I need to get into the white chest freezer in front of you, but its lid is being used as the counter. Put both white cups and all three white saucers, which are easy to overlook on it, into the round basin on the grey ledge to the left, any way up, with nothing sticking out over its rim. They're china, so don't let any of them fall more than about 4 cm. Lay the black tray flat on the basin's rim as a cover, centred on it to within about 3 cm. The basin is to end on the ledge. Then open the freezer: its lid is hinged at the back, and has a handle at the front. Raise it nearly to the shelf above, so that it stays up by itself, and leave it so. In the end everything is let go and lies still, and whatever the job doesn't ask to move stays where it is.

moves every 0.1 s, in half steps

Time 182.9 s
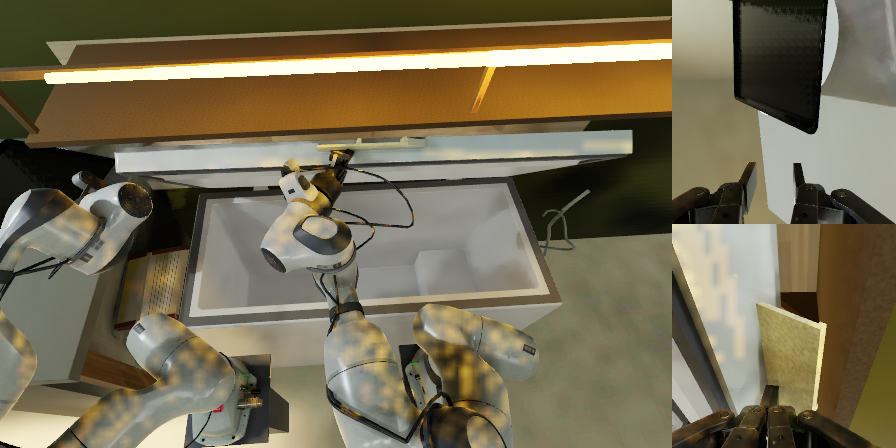C559 R507671407543509590503400508000e533653243 L327687357416552512552585492034e366667231

R506472523504504498500
R506484515
R506494505
R506500499
R506504497
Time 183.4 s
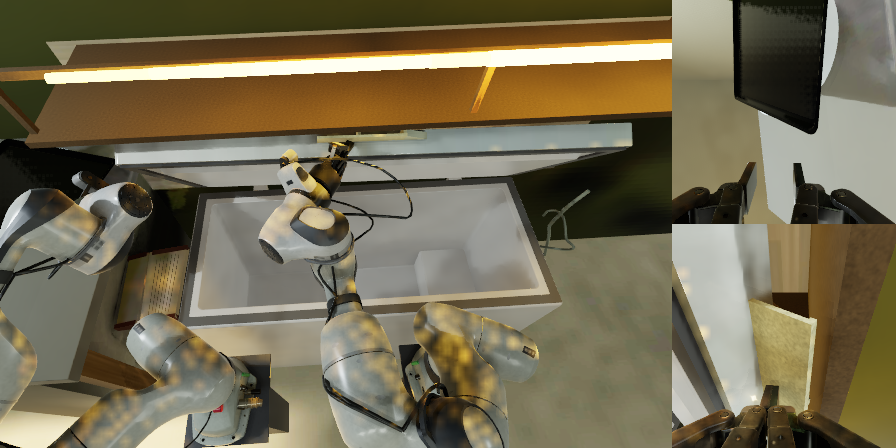C559 R507668410544507589502400507000e531652245 L327687357416552512552585492034e366667231

R504506496
R504506496
R504508496
R502508496
R502508496
R502508496
R502508496
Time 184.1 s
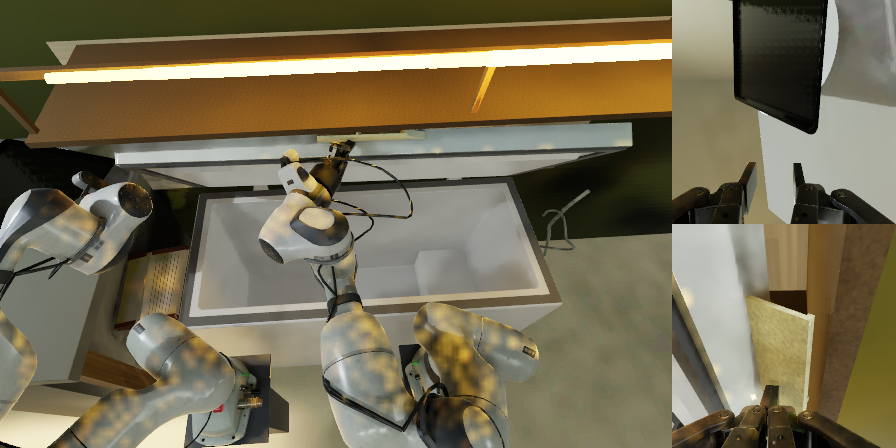C559 R507667410545507589503400506000e532652245 L327687357416552512552585492034e366667231

R500508496
R500508496
R500508496
R493520469
R486530444
R482536428
R485532438
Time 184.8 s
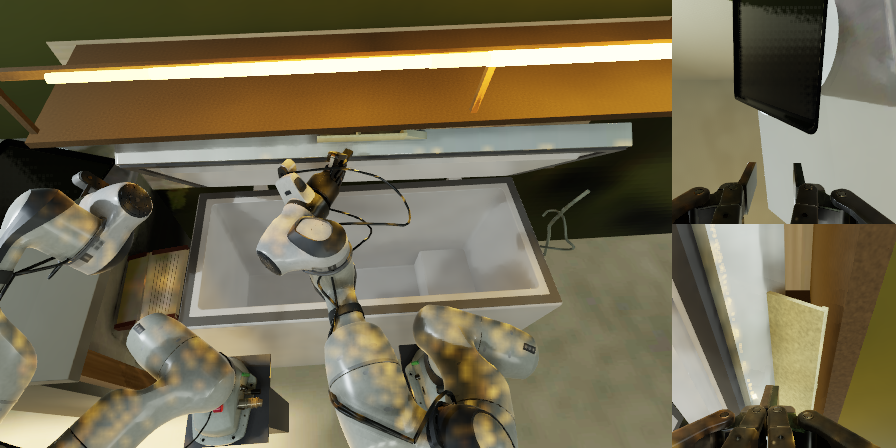C559 R505671404544507589502400507000e536652242 L327687357416552512552585492034e366667231

R486526446500500502540
R487520456502502502540
R488516460502504502538
R488512464502504502525
R490508467502504502511
